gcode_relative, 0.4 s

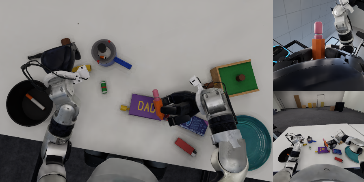R 261 -39 140, -37 76 53, 6 59 -81, 21, tips -19 67 118, -20 103 119, -53 46 56. L 338 226 85, 9 -20 -98, 96 28 3, 36, tips 9 62 124, 14 113 123, 51 52 62. Camera 234 20 751, 10 2 -99, 22 -98 0

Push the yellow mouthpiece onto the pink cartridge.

T1 G91 G1 X-0.3 Y-0.2 Z-0.7 A-0.1 B0.2 C0.0 S0.0
T2 G91 G1 X1.4 Y4.1 Z-22.1 A-0.5 B1.2 C1.8 S42.3
